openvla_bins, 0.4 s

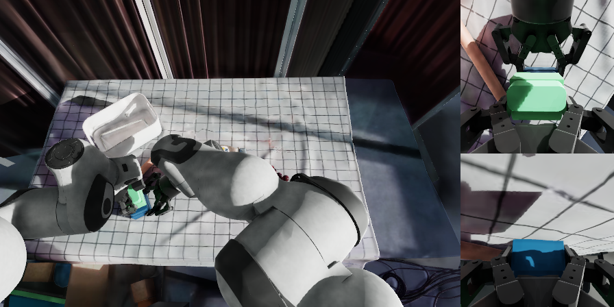R -279 166 856, -76 55 36, 42 83 -37, 59. L -301 132 773, 1 41 91, 42 83 -37, 59. Camera 869, -1 -40 -91

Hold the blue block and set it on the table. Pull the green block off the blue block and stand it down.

128 128 128 128 128 128 57 128 122 114 128 128 128 57
